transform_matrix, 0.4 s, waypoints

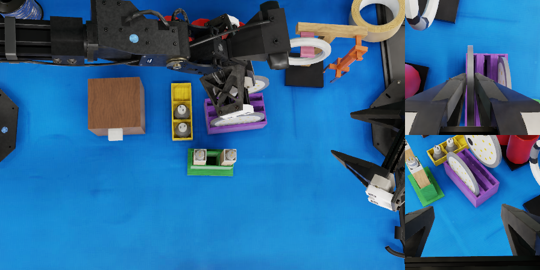R -55 -215 245, 43 70 -57, 85 -52 0, 60. L 56 -86 173, 7 -60 -80, -99 -12 1, 5. Camera -145 21 757, 17 -4 -98, -1 -100 4
right matrix: 0.302 0.852 0.428 -0.055 0.489 -0.524 0.698 -0.215 0.819 -0.002 -0.574 0.245; gripper: 0.060
left matrix: 0.103 -0.992 0.068 0.056 -0.791 -0.123 -0.599 -0.086 0.603 0.008 -0.798 0.173; gripper: 0.005

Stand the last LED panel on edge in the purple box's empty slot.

right matrix: 0.303 0.852 0.427 -0.055 0.485 -0.523 0.701 -0.214 0.820 -0.005 -0.572 0.244; gripper: 0.061
left matrix: 0.088 -0.994 0.063 0.054 -0.795 -0.108 -0.597 -0.092 0.600 0.003 -0.800 0.163; gripper: 0.000
